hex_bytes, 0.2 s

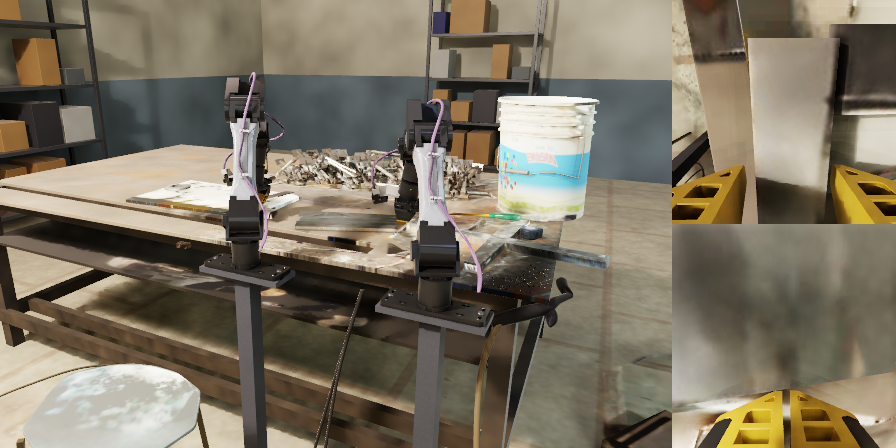R 187 438 1423, -14 95 27, 12 -26 96, 0. L -256 423 1508, -15 99 7, 49 1 87, 43. Camera 454, 0 30 95, 100 0 0

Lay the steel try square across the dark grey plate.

8D07B47E181D84881CFFF803804803800800800FFF
